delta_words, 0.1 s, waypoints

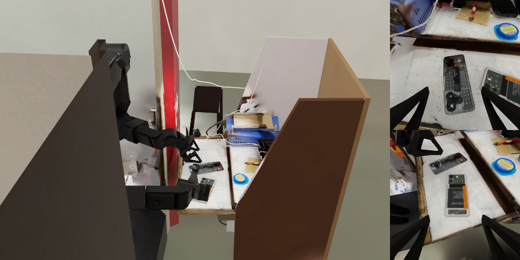R 6 1196 1307, 23 64 73, 95 1 -31, 90. L 15 1202 1550, 73 67 8, 11 0 -99, 88. Camera 1285, 0 56 83, 100 0 0

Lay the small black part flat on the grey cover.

done
